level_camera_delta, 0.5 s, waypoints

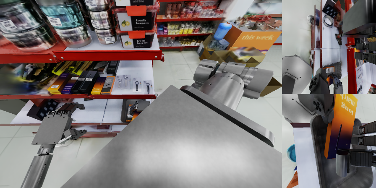R -34 781 328, -14 94 -31, 78 -9 -62, 59, tips -58 -63 138, -80 -135 144, -53 -149 141, -6 -90 64. L -337 477 164, 15 96 22, -46 -13 88, 108, tips -60 57 144, -86 178 129, -65 205 125, -11 105 32. Base. Head -45 55. Camera 878, -1 81 58, 100 2 0

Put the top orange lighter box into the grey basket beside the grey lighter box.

R505510525500500500478t500501501i501501500m500500500 L501501500500500500500t500501500i499501500m500500500r500500501 B500500500 E501500
